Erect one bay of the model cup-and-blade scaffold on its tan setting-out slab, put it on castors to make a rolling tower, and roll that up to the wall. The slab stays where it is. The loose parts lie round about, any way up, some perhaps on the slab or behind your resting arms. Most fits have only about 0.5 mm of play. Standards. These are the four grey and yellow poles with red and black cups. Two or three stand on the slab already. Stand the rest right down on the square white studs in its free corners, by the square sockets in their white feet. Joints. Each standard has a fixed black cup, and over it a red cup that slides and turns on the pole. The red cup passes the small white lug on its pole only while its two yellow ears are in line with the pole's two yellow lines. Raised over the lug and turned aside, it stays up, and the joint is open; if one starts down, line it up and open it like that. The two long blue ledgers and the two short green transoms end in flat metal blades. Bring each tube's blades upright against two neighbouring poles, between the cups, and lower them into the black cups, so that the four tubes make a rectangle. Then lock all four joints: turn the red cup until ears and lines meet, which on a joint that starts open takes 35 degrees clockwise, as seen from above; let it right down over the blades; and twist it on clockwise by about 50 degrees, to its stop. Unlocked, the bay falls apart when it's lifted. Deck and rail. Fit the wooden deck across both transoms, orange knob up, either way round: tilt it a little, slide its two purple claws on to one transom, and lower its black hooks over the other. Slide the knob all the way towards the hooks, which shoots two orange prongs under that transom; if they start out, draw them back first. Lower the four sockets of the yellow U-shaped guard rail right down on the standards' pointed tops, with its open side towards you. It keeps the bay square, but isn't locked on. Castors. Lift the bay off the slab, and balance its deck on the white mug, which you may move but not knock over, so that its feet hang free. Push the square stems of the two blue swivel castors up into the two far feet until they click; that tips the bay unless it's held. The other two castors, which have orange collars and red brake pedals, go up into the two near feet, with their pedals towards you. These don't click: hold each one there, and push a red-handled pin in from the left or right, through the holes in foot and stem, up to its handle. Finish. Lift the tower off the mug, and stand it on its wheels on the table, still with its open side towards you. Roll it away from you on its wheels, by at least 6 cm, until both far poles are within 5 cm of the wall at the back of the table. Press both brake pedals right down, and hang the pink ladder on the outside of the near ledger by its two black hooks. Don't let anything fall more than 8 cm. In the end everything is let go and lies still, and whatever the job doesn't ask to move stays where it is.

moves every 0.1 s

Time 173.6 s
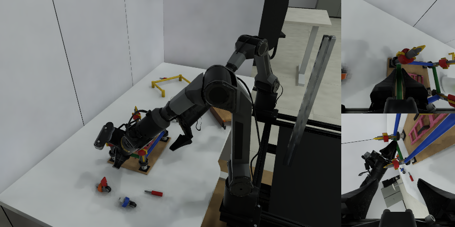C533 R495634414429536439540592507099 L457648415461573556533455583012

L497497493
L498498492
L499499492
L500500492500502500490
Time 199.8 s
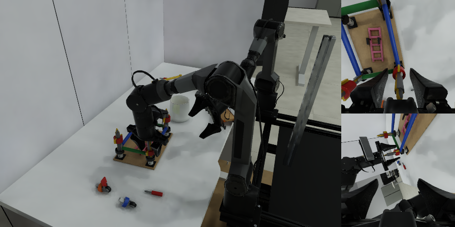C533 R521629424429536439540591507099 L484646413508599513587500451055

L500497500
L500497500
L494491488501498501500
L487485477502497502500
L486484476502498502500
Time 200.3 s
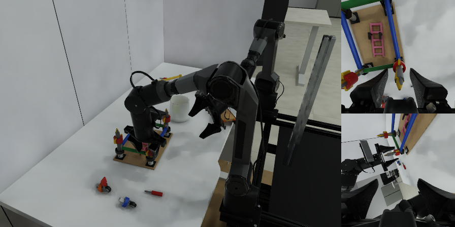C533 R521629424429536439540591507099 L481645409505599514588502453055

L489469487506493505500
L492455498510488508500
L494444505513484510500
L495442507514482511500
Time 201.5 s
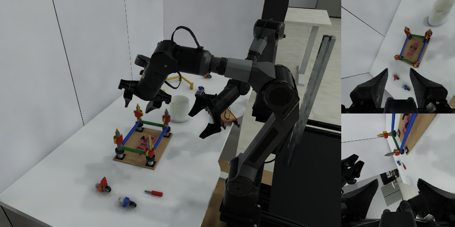C533 R521629424429536439540591507099 L476600411459583538591540513055

L492470508516478504500
L491475507515478503500
L491479507515477501500
L492481507515477500500
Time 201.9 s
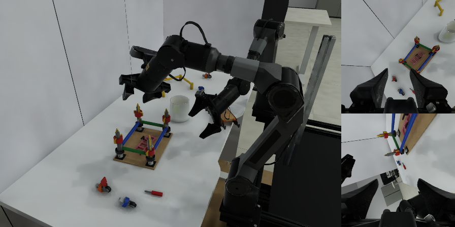C533 R521629424429536439540591507099 L474595413449577539585537537055

L492484507515477500500
L492485507515477500500
L492488507515478499500
L492491506515478498500
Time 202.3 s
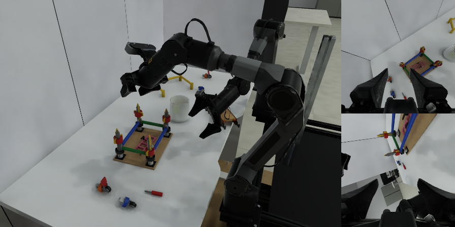C533 R521629424429536439540591507099 L472591416441572535571527565055

L492493506515478497500
L492495507515478497500
L492498507515478496500
L491500507514478496500
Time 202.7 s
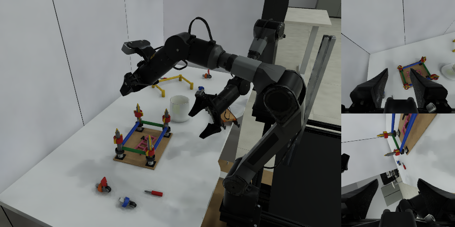C533 R521629424429536439540591507099 L471590418436569532556515581055

L491504507514478495500
L491505508513478495500
L491507508512477495500
L491509508512477495500
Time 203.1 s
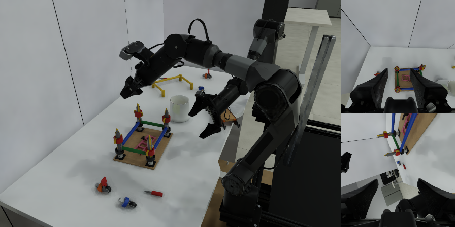C533 R521629424429536439540591507099 L468592421432569524532498595055

L491513507511477494500
L492516506510477492500
L492525506507477490500
L492531505504477489500
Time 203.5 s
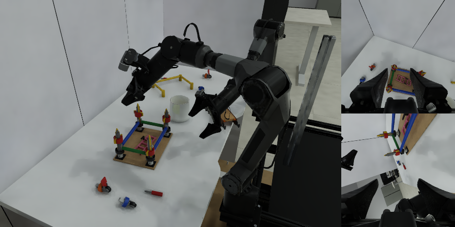C533 R521629424429536439540591507099 L466600423435574514506487599055

L493536505501478489500
L494539505500480489500
L495530504500485491500
L495530503499485491500
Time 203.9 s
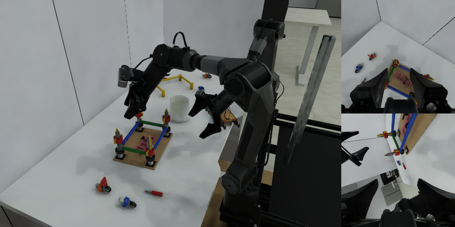C533 R521629424429536439540591507099 L465613424443582501484488598055

L495533504499484490500
L496529503499486491500
L496532504500485491500
L496535505500484490500
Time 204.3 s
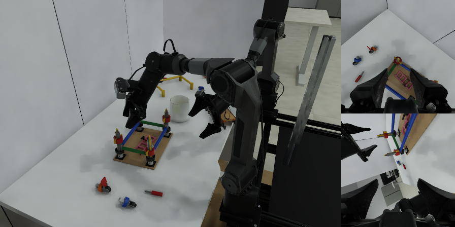C533 R521629424429536439540591507099 L464624425453588491469493595055

L496530505500486491500
L494529502500487491500
L492525499500488492500
L490523498500489493500
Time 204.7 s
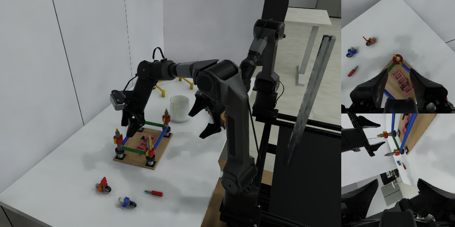C533 R521629424429536439540591507099 L462635426463592485456497590055

L492518498500491494500
L491511496500494497500
L490505495500496499500
L489502495
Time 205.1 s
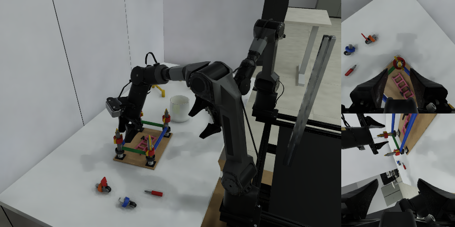C533 R521629424429536439540591507099 L460639424467593483451499587055

L488501496
L489501497
L489501498
L490502498
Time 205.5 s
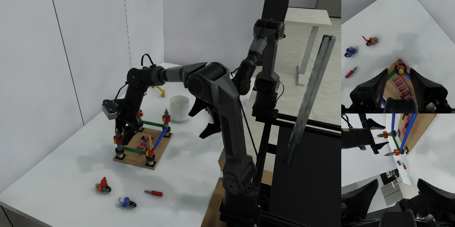C533 R521629424429536439540591507099 L458640422468593481450500587055

L491501499
L493500501
L495499502
L495499503
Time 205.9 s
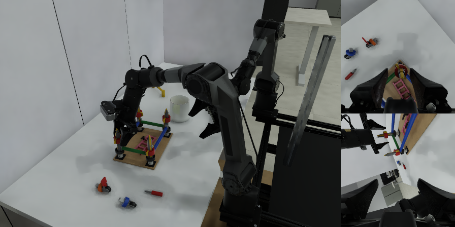C533 R521629424429536439540591507099 L457640421468593481450500587055

L496499503
L496498503
L497499502
L498500501
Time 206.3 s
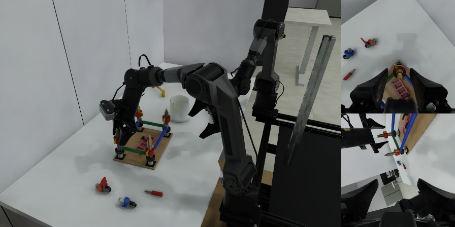C533 R521629424429536439540591507099 L456640422467593482450499586055

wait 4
L498498500497500503500
L497497499494500507500
L497497498495500507500
L498499498496500505500
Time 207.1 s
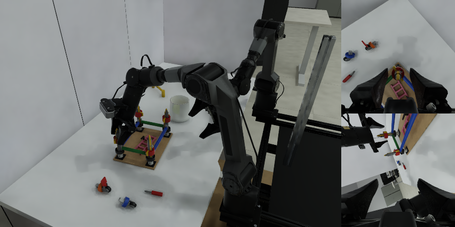C533 R521629424429536439540591507099 L454639422463590479450499586055

L501501498497500502500
L502501498
L503502498
L503502498
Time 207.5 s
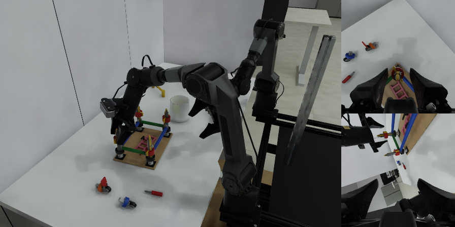C533 R521629424429536439540591507099 L454639422462590478450499586055

L502501498
hold
hold
hold
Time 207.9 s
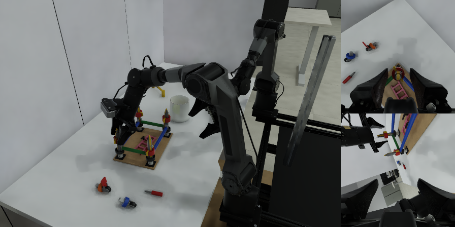C533 R521629424429536439540591507099 L454639422461589478450500587055

L501501499
L501502499
hold
hold
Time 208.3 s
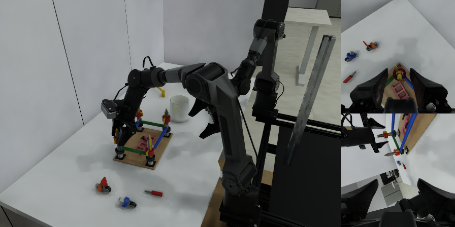C533 R521629424429536439540591507099 L455640421462590477450501586055

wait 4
L499498501
L499498501
L499498501501500500495
L499498501501500500495
L499498501501500500492
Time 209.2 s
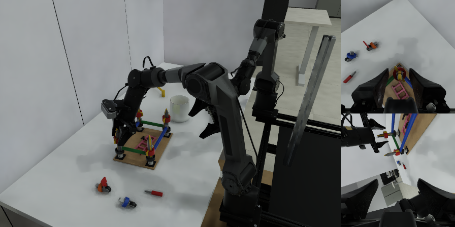C533 R521629424429536439540591507099 L455640421462590477450501586051

L499498501501500500492
L499498501501500500492
L499498501501499500492
L499498501501499500492
